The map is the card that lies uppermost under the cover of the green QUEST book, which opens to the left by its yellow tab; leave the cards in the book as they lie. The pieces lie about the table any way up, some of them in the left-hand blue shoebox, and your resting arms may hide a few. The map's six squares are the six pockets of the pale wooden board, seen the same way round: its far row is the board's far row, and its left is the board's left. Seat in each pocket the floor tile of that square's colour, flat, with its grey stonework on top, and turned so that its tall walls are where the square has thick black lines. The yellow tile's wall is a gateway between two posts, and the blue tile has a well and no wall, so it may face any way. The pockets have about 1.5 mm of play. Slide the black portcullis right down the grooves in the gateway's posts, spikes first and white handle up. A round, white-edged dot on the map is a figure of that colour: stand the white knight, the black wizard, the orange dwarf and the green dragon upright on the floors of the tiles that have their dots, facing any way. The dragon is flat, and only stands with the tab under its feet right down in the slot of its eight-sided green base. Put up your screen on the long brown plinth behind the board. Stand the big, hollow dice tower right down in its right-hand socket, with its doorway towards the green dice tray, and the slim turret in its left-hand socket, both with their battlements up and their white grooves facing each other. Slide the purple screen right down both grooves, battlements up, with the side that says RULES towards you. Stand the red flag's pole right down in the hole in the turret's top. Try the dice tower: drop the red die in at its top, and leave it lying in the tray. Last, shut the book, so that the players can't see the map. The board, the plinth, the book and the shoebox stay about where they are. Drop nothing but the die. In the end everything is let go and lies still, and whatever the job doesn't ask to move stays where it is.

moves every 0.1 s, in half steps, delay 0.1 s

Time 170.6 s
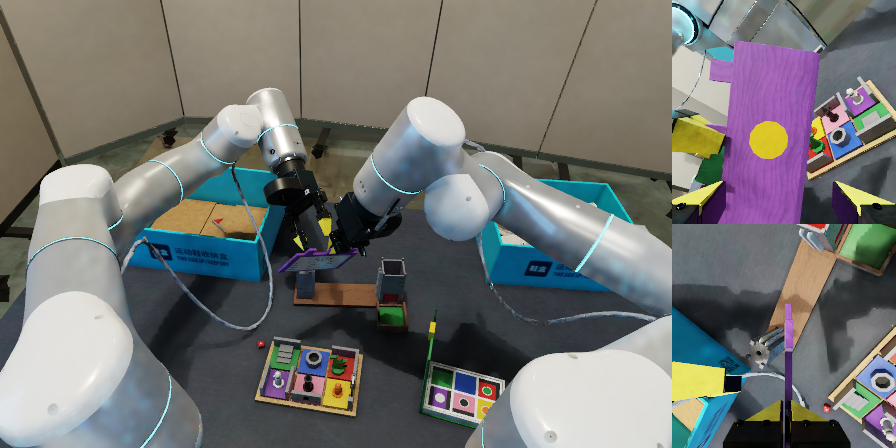C542 R503668416465591524537537414005e640616344 L496674432534546418433573513065e406622387

R502502504498502498496 L417478578520474546473
R505504508495506494496 L411482583523470548482
R510504521491512487496 L407486583525468548477
R513504533488516481496 L409490583524466546485
R519502552485524471496 L409492581524464542492
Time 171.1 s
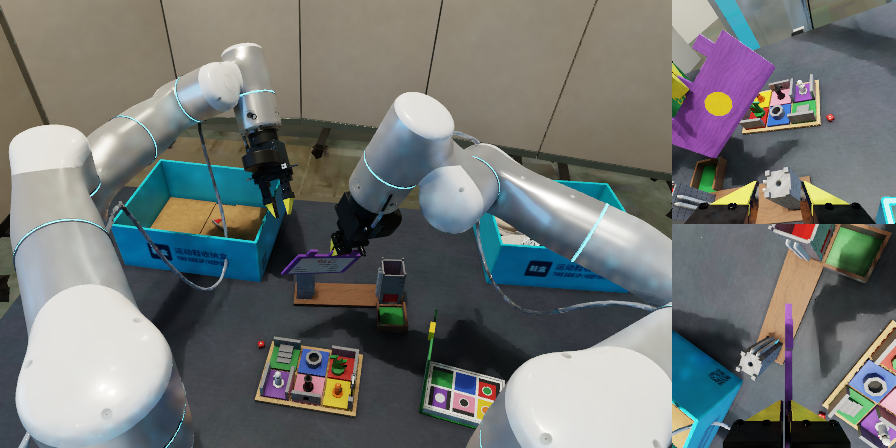C542 R505670417473594520534529411005e636611348 L475672451527572436406535501025e402605385

R524502562481532466496 L407494581526462542500
R525500574482534461496 L407496577526460538500
R528500580484536457496 L412496570525462534500e474472476
R521506572488532463496 L419506562525466528500e474484478
R512510563493526471496 L433510556522468522500
